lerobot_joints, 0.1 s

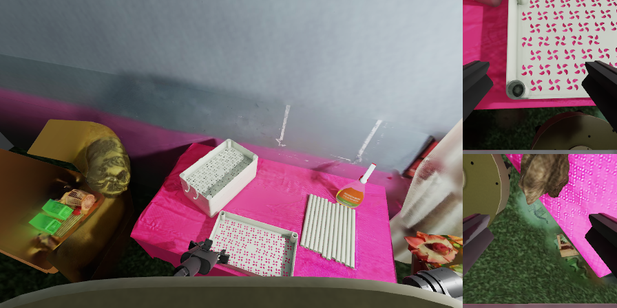R joints -115 60 89 -111 27 83 -22, 241 -413 73, 0 0 -100, 54 -84 0, 78. L joints -71 -115 128 -76 49 45 -29, 453 72 99, 54 -20 -82, -34 -94 0, 78. Torso joints 402. Base. Camera 118 1 977, 69 0 -72, 0 -100 0
{"right_j1.pos": -114.9, "right_j2.pos": 60.0, "right_j3.pos": 88.6, "right_j4.pos": -110.6, "right_j5.pos": 26.8, "right_j6.pos": 82.5, "right_j7.pos": -21.5, "right_grip.pos": 100, "left_j1.pos": -70.9, "left_j2.pos": -115.5, "left_j3.pos": 127.7, "left_j4.pos": -75.9, "left_j5.pos": 49.2, "left_j6.pos": 45.3, "left_j7.pos": -29.3, "left_grip.pos": 100, "t1.pos": 402.0, "forward.pos": 0.0, "left.pos": 0.0, "turn_left.pos": 0.0}

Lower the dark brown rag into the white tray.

{"right_j1.pos": -114.9, "right_j2.pos": 60.0, "right_j3.pos": 88.6, "right_j4.pos": -110.6, "right_j5.pos": 26.8, "right_j6.pos": 82.5, "right_j7.pos": -21.5, "right_grip.pos": 100, "left_j1.pos": -70.9, "left_j2.pos": -115.5, "left_j3.pos": 127.7, "left_j4.pos": -75.9, "left_j5.pos": 49.2, "left_j6.pos": 45.3, "left_j7.pos": -29.3, "left_grip.pos": 100, "t1.pos": 402.0, "forward.pos": 9.6, "left.pos": 4.3, "turn_left.pos": 0.3}
